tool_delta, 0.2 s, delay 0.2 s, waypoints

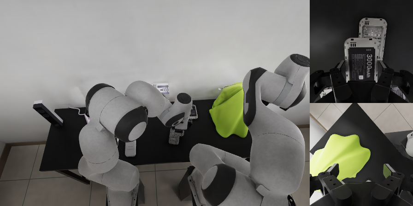R 470 778 438, 2 100 2, -65 3 -76, 85. L 127 1062 470, 2 100 0, -99 2 11, 59. Camera 1129, -2 85 52, 100 2 0

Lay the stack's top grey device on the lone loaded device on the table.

R500500500500500499500 L391436500498500490460
